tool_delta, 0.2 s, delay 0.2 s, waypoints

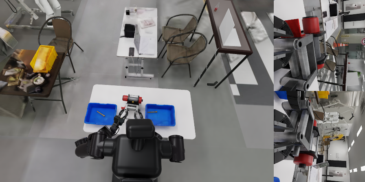R 28 1445 556, -37 9 93, 93 0 37, 33. L -89 1447 577, 42 29 86, 90 -1 -44, 33. Camera 1605, 2 87 49, 100 -2 0

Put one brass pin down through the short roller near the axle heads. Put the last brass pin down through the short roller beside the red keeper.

R499500486500499500505 L500500486500500500506
